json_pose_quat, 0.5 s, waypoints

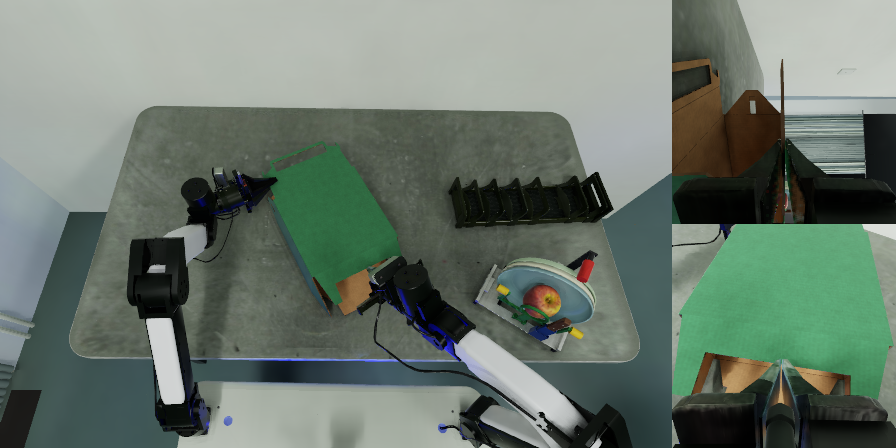R 302 -72 141, 63 47 -62, 60 -80 0, 0. L 541 170 124, 46 -89 0, 0 0 100, 2. Camera 15 13 959, 44 -1 -90, 2 -100 2
{"right": {"position": [0.302, -0.072, 0.141], "rotation": [0.137, -0.853, -0.285, -0.416], "gripper": 0.000}, "left": {"position": [0.541, 0.170, 0.124], "rotation": [0.687, 0.687, 0.170, 0.167], "gripper": 0.002}}

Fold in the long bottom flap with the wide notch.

{"right": {"position": [0.304, -0.059, 0.146], "rotation": [0.108, -0.864, -0.216, -0.442]}, "left": {"position": [0.542, 0.171, 0.122], "rotation": [0.685, 0.688, 0.175, 0.164], "gripper": 0.000}}
